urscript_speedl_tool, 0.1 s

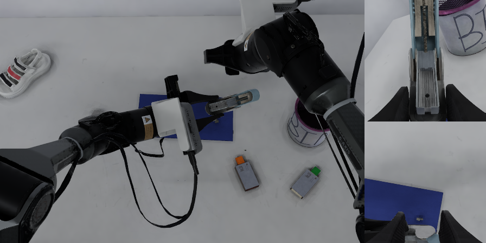R 96 664 440, -15 88 45, 99 11 12, 25. L 57 769 404, 89 27 36, 25 38 -89, 27. Camera 868, 0 90 44, 100 0 0

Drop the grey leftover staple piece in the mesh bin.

speedl(in_tool([-0.021, 0.009, 0.071, -0.03, -0.11, 0.03]), a=5) # right
rq_move(183) # right
speedl(in_tool([0.002, 0.088, 0.011, -0.01, -0.11, -0.19]), a=5) # left
rq_move(212) # left
